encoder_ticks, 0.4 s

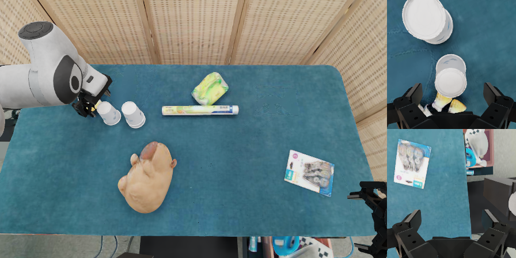R joints -6 -43 -8 -155 -6 112 36, 311 -329 305, 1 0 -100, -100 0 -1, 85. L joints 12 25 0 -111 1 136 75, 608 384 121, 0 1 -100, -95 31 0, 85. Camera 295 13 768, 37 4 -93, 11 -99 0
1981,1553,1961,279,1984,3327,2459,85,2180,2328,2053,785,2055,3594,2902,85

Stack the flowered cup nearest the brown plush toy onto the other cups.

1981,1553,1961,279,1984,3327,2459,85,2189,2341,2048,800,2050,3586,2928,85
